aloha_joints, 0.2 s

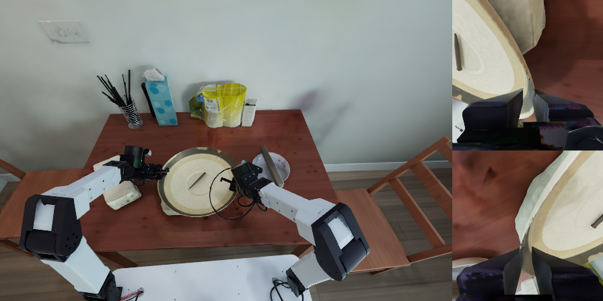R joints 28 89 53 -19 9 48, 343 -131 96, 56 16 -81, 26 90 35, 10. L joints -11 102 67 -23 20 -9, 415 177 95, 44 -41 -80, 19 91 -37, 11. Camera -71 -67 831, 63 -3 -77, -5 -100 0
[-0.185, 1.773, 1.178, -0.409, 0.350, -0.159, 0.12, 0.493, 1.557, 0.924, -0.333, 0.161, 0.843, 0.11]

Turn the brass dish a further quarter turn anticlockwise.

[-0.234, 1.632, 1.026, -0.314, 0.199, -0.347, 0.00, 0.379, 1.623, 1.005, -0.290, 0.022, 0.575, 0.00]
